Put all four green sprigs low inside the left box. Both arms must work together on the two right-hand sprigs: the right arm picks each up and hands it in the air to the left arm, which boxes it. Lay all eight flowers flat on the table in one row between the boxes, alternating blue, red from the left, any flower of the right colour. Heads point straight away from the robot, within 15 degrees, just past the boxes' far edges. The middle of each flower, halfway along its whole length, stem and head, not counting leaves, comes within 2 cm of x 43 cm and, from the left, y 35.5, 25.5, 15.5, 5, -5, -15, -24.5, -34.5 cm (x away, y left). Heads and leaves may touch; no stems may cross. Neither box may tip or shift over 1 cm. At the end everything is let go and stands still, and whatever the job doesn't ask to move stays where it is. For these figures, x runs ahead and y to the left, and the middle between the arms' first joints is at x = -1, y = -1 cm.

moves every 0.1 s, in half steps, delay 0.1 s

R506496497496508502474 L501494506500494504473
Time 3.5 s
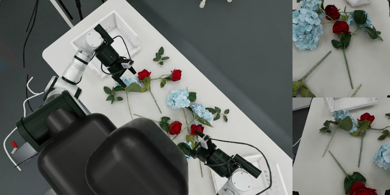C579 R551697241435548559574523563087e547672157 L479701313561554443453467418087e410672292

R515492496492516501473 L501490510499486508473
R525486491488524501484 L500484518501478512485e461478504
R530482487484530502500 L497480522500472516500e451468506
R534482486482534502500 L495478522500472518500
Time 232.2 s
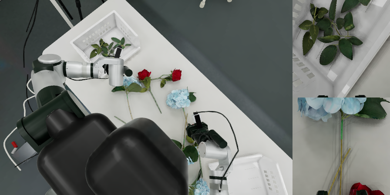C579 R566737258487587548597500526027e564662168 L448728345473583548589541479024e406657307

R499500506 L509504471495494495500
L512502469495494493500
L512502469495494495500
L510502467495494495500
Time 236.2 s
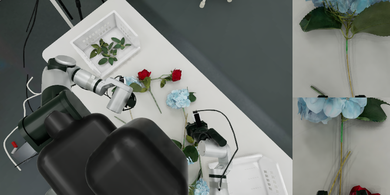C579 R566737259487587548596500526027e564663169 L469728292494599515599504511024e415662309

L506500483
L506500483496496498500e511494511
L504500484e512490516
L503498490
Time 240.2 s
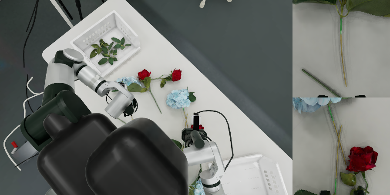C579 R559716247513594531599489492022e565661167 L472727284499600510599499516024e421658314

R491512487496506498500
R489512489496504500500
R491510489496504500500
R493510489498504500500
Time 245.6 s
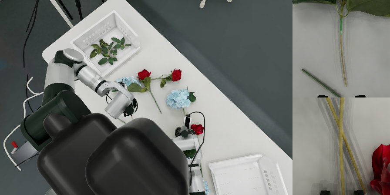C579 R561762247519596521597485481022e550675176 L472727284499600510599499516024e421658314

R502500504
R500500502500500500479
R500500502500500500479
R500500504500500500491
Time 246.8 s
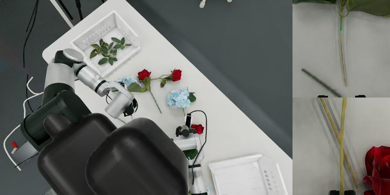C579 R561755248519596522597485482003e553674175 L472727284499600510599499516024e421658314

R502458498
R502478498
R502492498
hold
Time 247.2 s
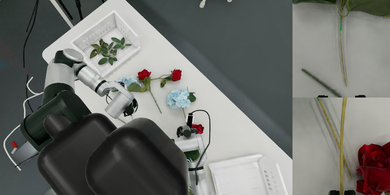C579 R561748248519596522597485482003e555672174 L472727284499600510599499516024e421658314

hold
R490502499500494500498
R478502499500488500498
R478502499500488502498
R478504499500488502498
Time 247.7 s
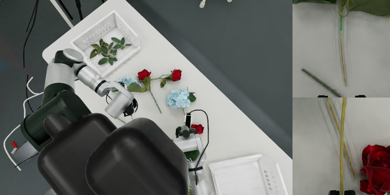C579 R559748248518596522598485486003e555672173 L472727284499600510599499516024e421658314

R474504499500486500498
R468504500500484500498
R468504500500484500498
R478504501500490500498
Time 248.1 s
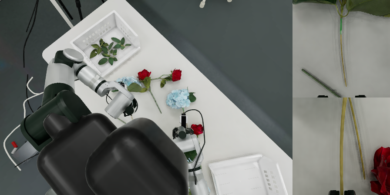C579 R554749248516596523599485496003e554672173 L472727284499600510599499516024e421658314

R478504501502488500498
R471504503502484500498
R468504500500484502498
R468504500500484502498
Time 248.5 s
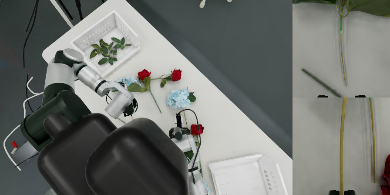C579 R548749248513596525599485507003e554673173 L472727284499600510599499516024e421658314

R473502503500488500498
R473502503502488500498
R471502503502484500498
R470502502500484500498
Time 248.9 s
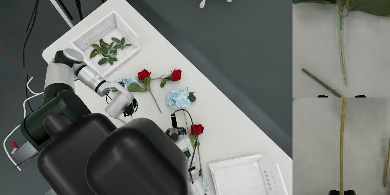C579 R544750248511596526598485515003e553673173 L472727284499600510599499516024e421658314

R470502502500484500498
R475500503502488500498
R476504501500488500498
R471506503500484500498
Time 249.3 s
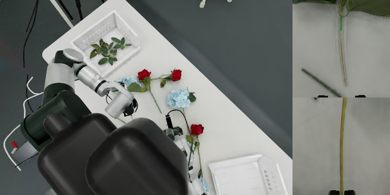C579 R538750248508596527596485525003e553673174 L472727284499600510599499516024e421658314

R469506504502484500498
R475504505502486500498
R479510504500490500498
R486516502500492500498
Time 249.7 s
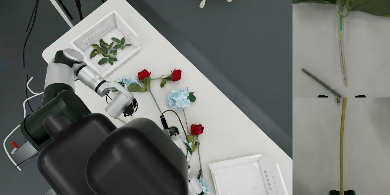C579 R533752248505596527593485535003e552674175 L472727284499600510599499516024e421658314

R488516503502494500498
R490514503502496500498
R492514501
R496516500
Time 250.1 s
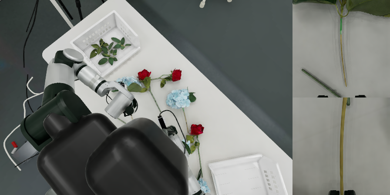C579 R531755249505596528591484537003e551675175 L472727284499600510599499516024e421658314

R498514500
R496512500
R496512500
R496512500
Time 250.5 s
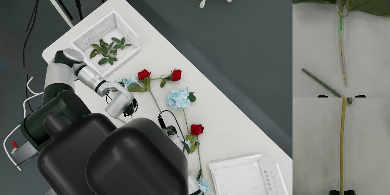C579 R531757249505596528591484537003e550675176 L472727284499600510599499516024e421658314

R496510500
R496506500
R496506500
R498508500
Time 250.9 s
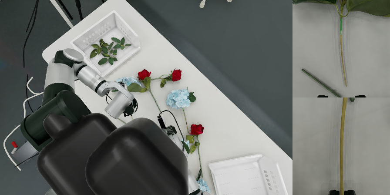C579 R531759249505596528591484537003e550676176 L472727284499600510599499516024e421658314

R496508500
R496508500
R496508500
R498508500
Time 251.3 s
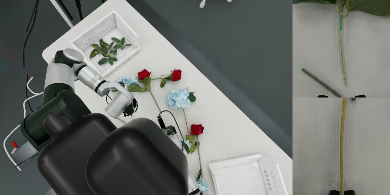C579 R531760249505596528591484537003e549676177 L472727284499600510599499516024e421658314

R496508500
R496508500
R496508500
R498508500
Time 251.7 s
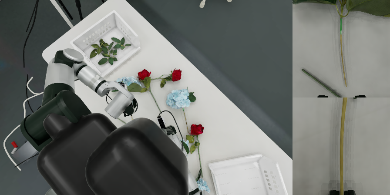C579 R531762249505596528591484537003e549677177 L472727284499600510599499516024e421658314

R496506500
R496504500e491506495
R496502500
R500500500500500502522
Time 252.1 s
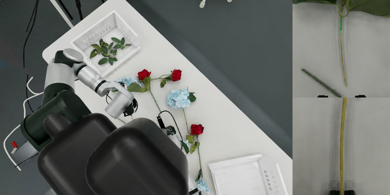C579 R531762249504596528591485538003e548677177 L472727284499600510599499516024e421658314

R500500500500498500522
R500500500500500500516
hold
hold
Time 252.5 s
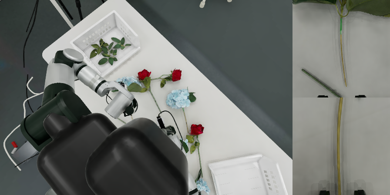C579 R531762249504596528591485538023e548677176 L472727284499600510599499516024e421658314

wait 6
R500490498 L500510500500498500500
R499478494 L500522502
R499472490 L498528502
R499474490 L498526500500498500500
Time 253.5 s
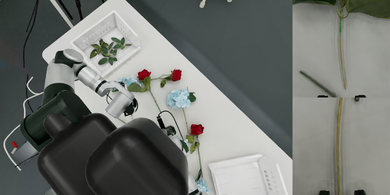C579 R530759249504596528591485538023e549676175 L473730284499599510599499517024e421659314

R503476488 L498526498
R508476487 L498528498
R510476485500502502500 L498528500500498502500
R510476485 L498528500
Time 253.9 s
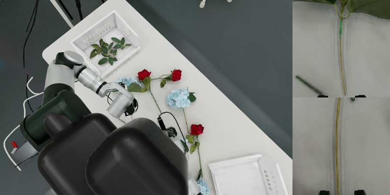C579 R531754247504596529591485538023e551675173 L472735285499599510598499518024e421660313

R512476483 L500528498
R510476485500502500500 L498528498498498500500
R510476487 L498528500
R512478483500504502500 L498526500
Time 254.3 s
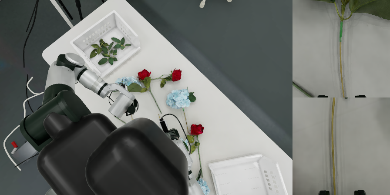C579 R533749244503596529592486537023e554672169 L472741285499599510598499520024e421662311

R516480482 L498526498
R516482482498504502500 L498526498500498500500
R516482484 L498526500
R518482484500504502500 L498526498
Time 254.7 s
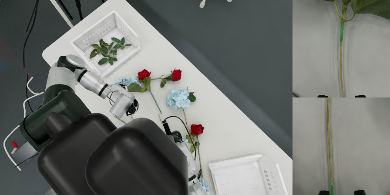C579 R536744241502596529593487535023e556669165 L472746286499599510598499521024e421663310

R518482482e505488476 L498526498
R516480482500504502500e505488476 L498526498500498500500
R512486487 L498518500
R516490486 L498514498
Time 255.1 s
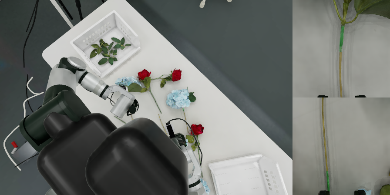C579 R539741239501596529594488533023e558666162 L472750287499599511598499522024e421665309

R518490482500504500500 L500514498
R521490478 L498514496
R518490480500504502500 L498514496
R520490482 L498514498
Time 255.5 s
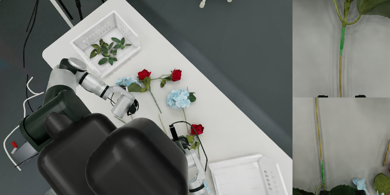C579 R543739235502596529594489531023e560663159 L472753287499599511598499522024e421665308

R520488482500504502500 L498514498
R520488480 L498514498
R514492486502502502500 L498510496
R516496486 L500510496
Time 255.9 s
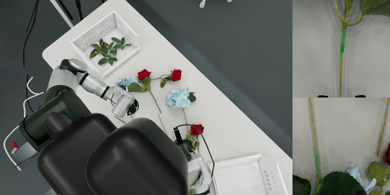C579 R547737232501596529595490529023e562658155 L472755287499599511597499522024e422666307

R518498482500502502500 L500512496
R522498480500504502500 L498512498
R522498480 L498512498e495510487
R523498478500504502500 L498512496e496510485
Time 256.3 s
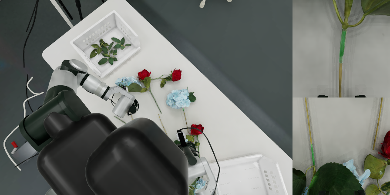C579 R551736228500595530596491527023e564654152 L472757287499599511598499522024e422667306

R523498478 L500512496
R523498478500504502500 L500510498
R516498484 L500508498
R518498484 L500508498
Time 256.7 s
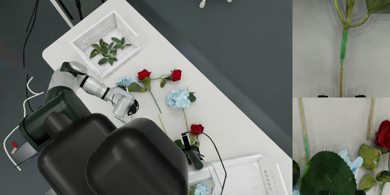C579 R555736225500595530597493525023e565650149 L472759287499599511598499522024e421668305

R520498482500502502500 L500510498
R525500479500504502500e498484484 L500510498
R523500478e496486483 L498510498
R521498478500504502500 L498510496
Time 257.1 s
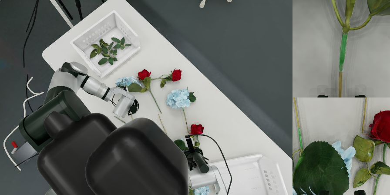C579 R559735221499595530597494523023e566646146 L472761288499599511597499522024e422669304

R523498478500504502500 L498512496
R525498479500504502500 L498512496
R518500484 L498508498
R518500484500504500500 L498504496
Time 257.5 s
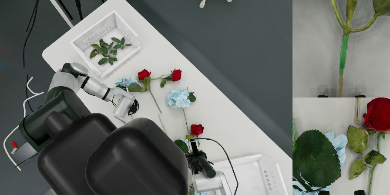C579 R563735218498595530598495521023e566642144 L472763288499599511597499522024e422669304

R518498482 L500502496
R523498478500502502500 L500502496
R523498478500504502500 L500502496
R525500477 L500502496
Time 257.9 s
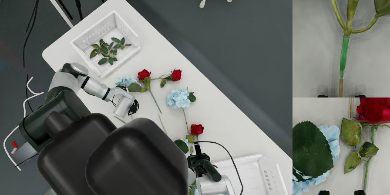C579 R567734214498595531598496519023e567638143 L472763288499599511598499522024e422669304

R523500478500504502500
R523498478
R516498484
R516500484500502500500 L500500500500498500476
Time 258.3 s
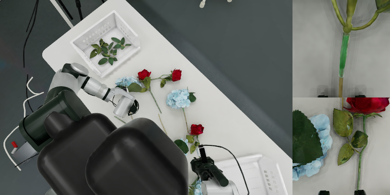C579 R572734211497595531598497517023e568634142 L472763287499599510598499522024e422669304

R518500482500504502500 L500500500500498500476
R523500477 L500500500500500500489
R523498477500504502500
R521498476
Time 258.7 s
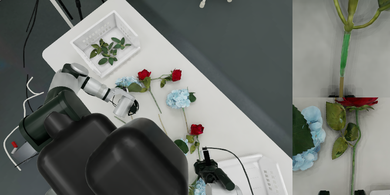C579 R576733208497595531599498515023e568631142 L472763287499599510598499522003e422669304

R521500476498504502500
R518500480
R520500480500502502500 L500488500
R520500480 L500478500
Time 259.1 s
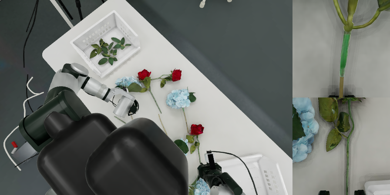C579 R580733204496595531599500513023e569628142 L472763287499599510598499522003e422669304

R520500480500504502500 L500474502
R514500484 L498478504
R507500491 L500480502
R501502494 L500482502
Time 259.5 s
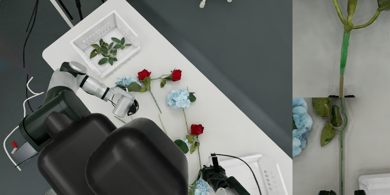C579 R583733201496595532599500512023e569626142 L472758287499599510598499522003e421668305

L500482502
L500482504
L502484504
L502484504e494500497
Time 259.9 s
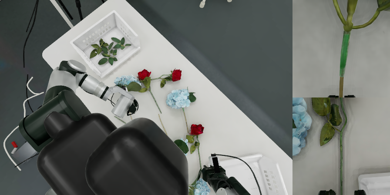C579 R584733201496595531599500512023e569626142 L472755287499599510598499522003e420667306

L502486504e492500497
L498490500
L498490500
L498492502
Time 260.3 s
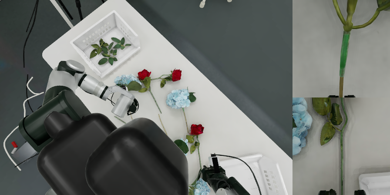C579 R583733200496595531599501512023e569626142 L472753287499599510598499522003e419666306

L498494502
L498494502
L498492502
L498492502
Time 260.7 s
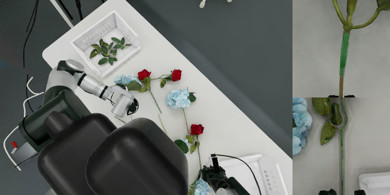C579 R583733200496595531599501512023e569626141 L472751287499599510598499522003e419666306

L498492502
L500492502
L500494502
L500494502
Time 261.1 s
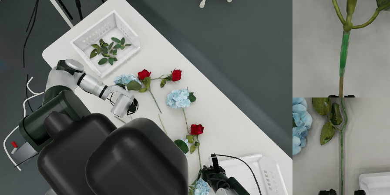C579 R583733200496595531599501512023e569626141 L472750287499599510598499522003e419666307

L500492504
L500492504
L500492504
L500492502
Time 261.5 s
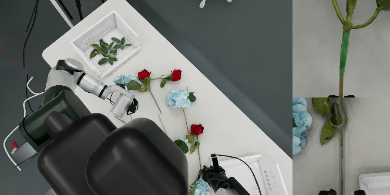C579 R583733200496595531599501512023e569626141 L472749287499599510598499522003e419665307

L500494502
L500496502
L500496504
L500498504
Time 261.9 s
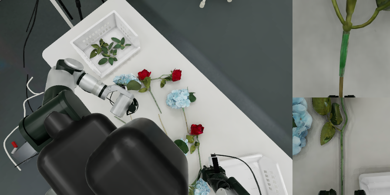C579 R583733200496595531599501512023e569626141 L472748287499599510598499522003e418665307

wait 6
L500476500
L500450500
L504420502
L504402502
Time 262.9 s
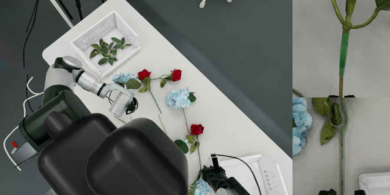C579 R583733200496595531599501512023e569626141 L471741287498599510597500522003e418662310

L510408531500514500498
L514420556500526500498
L512454556502520498498e493454529
L510484537500514498498e492476513
